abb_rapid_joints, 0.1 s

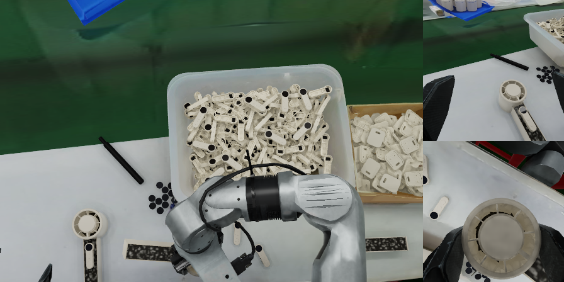R joints -93 -28 82 -8 7 -34 79, 143 10 128, -29 -1 -96, -45 88 12, 57. L joints 17 21 75 -39 -21 47 -84, 163 284 187, 89 -36 -26, -37 -93 2, 82. Camera 149 -11 867, 26 -2 -97, -10 -100 0
T_ROB_R: MoveAbsJ [-92.7,-28.3,82.4,-7.6,7.4,-33.9,79.1], vmax, fine, tool0;
T_ROB_R: g_MoveTo 56.9;
T_ROB_L: MoveAbsJ [17.3,20.5,75.1,-39.2,-20.7,47.1,-83.8], vmax, fine, tool0;
T_ROB_L: g_MoveTo 82.2;

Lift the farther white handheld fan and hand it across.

T_ROB_R: MoveAbsJ [-92.9,-28.5,82.1,-7.4,7.6,-33.7,78.9], vmax, fine, tool0;
T_ROB_R: g_MoveTo 42.1;
